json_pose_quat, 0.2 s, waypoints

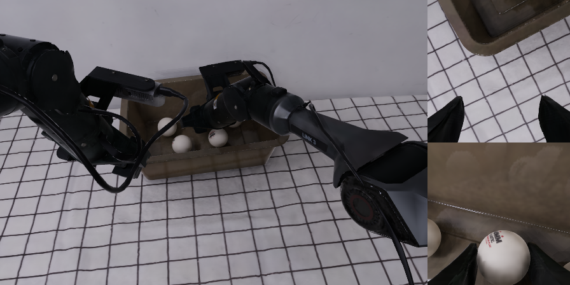R 573 42 29, 57 34 -75, 40 -91 -11, 39. L 353 166 156, 31 -8 -95, -36 -93 -4, 63. Camera 19 16 544, 69 1 -73, -2 -100 -4
{"right": {"position": [0.573, 0.042, 0.029], "rotation": [0.123, -0.920, -0.172, -0.331], "gripper": 0.039}, "left": {"position": [0.353, 0.166, 0.156], "rotation": [0.012, 0.970, -0.182, 0.163], "gripper": 0.063}}

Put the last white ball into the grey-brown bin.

{"right": {"position": [0.570, 0.043, 0.025], "rotation": [0.122, -0.920, -0.177, -0.327], "gripper": 0.053}}
